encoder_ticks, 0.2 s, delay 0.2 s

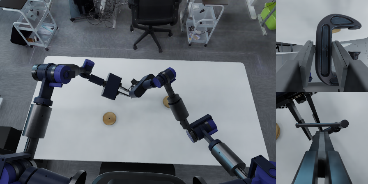R joints 146 -98 -105 -72 20 96 -13, 544 55 196, 30 41 -86, 81 -59 1, 0. L joints -14 82 -104 67 -63 57 -38, 548 88 111, -13 -87 -48, 97 -21 11, 23. Camera 17 15 1236, 44 1 -90, 5 -100 1
3710,938,856,1234,2277,3145,1895,0,1893,2975,869,2805,1331,2693,1611,23

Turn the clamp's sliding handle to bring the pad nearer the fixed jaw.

3748,925,847,1298,2281,3116,1900,0,1893,2975,869,2805,1331,2693,1610,0
